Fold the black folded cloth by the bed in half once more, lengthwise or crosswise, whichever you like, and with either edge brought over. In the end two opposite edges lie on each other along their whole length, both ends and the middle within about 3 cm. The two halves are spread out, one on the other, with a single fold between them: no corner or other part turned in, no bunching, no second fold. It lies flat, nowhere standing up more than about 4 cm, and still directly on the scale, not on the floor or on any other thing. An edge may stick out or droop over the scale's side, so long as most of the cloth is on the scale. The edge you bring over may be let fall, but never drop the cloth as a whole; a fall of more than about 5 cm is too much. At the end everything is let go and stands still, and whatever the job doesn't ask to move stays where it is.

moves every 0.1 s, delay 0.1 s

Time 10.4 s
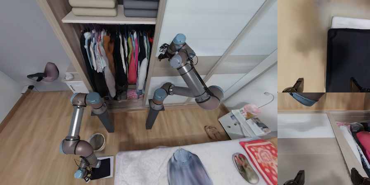C552 R571644470493587548401498490088 L360917246500600500598500518088

L503532512
L502518507
L502509504
L501504502
L501502501
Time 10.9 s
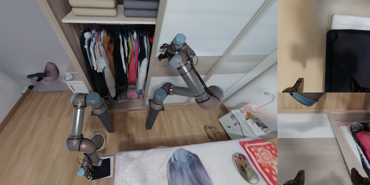C552 R571644470493587548401498490088 L361927249500600500598500518088

hold
hold
hold
hold
L501500501500500500474
L501501501500500500474
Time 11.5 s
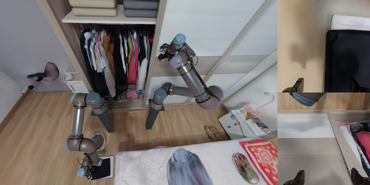C552 R571644470493587548401498490088 L361928250500600500598500519088

L501502502500500500474
L501503502
L501503503500500500486
L501503501
L501502501500500500474
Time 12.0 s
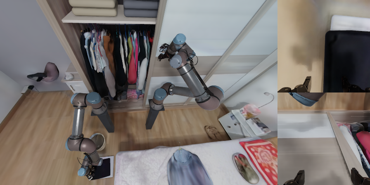C552 R571644470493587548401498490088 L362928250500600500598500519062

L501503500500500500474
L500502500500500500460
L500502500500500500460
L500501500500500500460
L500501500500500500463
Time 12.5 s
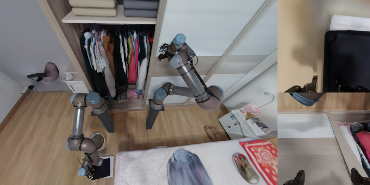C552 R571644470493587548401498490088 L362929250500600500598500519032

L500500500500500500474
L500500500500500500478
L500500500500500500486
L500500500500500500491
L500500500500500500491
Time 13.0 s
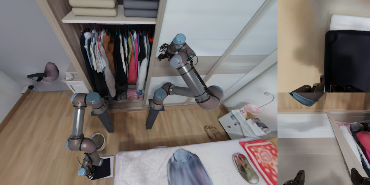C552 R571644470493587548401498490088 L362929250500600500598500519009

L500494500500500500491
L500489500
L502483500
L503478497
L505476498
L506476499
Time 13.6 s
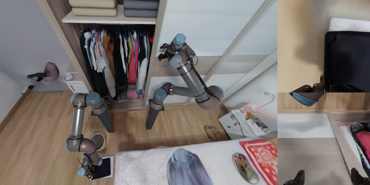C552 R571644470493587548401498490088 L362926251500600501598500519009

L508476499
L509476499
L510477500
L512477500
L513478500
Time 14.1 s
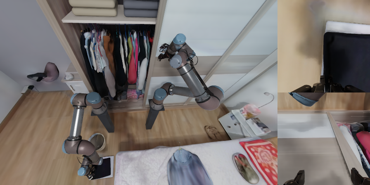C552 R571644470493587548401498490088 L365920252500600501598500519009

L514479500
L515480500499500499491
L516481501500500498491
L518482501
L519483501500500497491
